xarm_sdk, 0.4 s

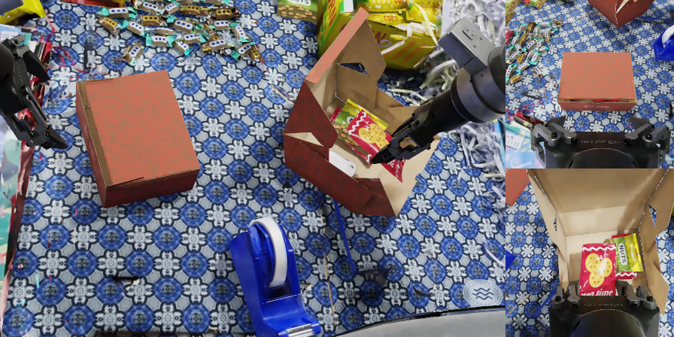R 443 -244 94, 14 20 -97, 70 -72 -4, 56. L 467 220 132, 11 -51 -85, -98 -21 0, 101. Camera 7 217 855, 45 -28 -85, -13 -96 25
right.set_servo_cartesian([442.9, -244.0, 94.4, -177.5, -13.9, 43.7])
right.set_gripper_position(466)
left.set_servo_cartesian([466.8, 220.3, 132.4, 179.7, -31.3, -77.5])
left.set_gripper_position(845)

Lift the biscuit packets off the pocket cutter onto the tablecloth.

right.set_servo_cartesian([433.3, -258.4, 141.5, -177.6, -14.2, 43.7])
right.set_gripper_position(433)
left.set_servo_cartesian([466.7, 220.2, 132.3, 179.7, -31.3, -77.6])
left.set_gripper_position(850)
